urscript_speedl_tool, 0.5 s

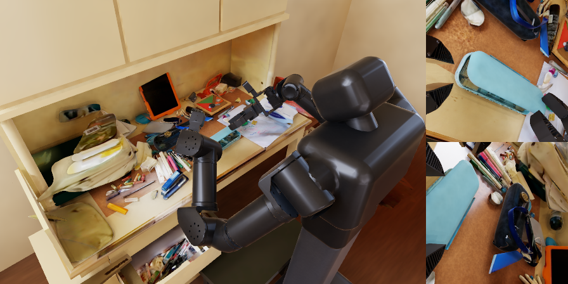R 72 852 1074, -81 56 -18, 8 41 91, 84. L -42 860 915, 21 76 61, 94 0 -33, 26. Camera 930, 0 66 75, 100 0 0

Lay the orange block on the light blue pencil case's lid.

speedl(in_tool([-0.032, -0.004, 0.004, 0.00, 0.00, 0.00]), a=5) # right
rq_move(26) # right
speedl(in_tool([-0.114, -0.103, -0.190, 0.66, 0.05, -0.68]), a=5) # left
rq_move(163) # left
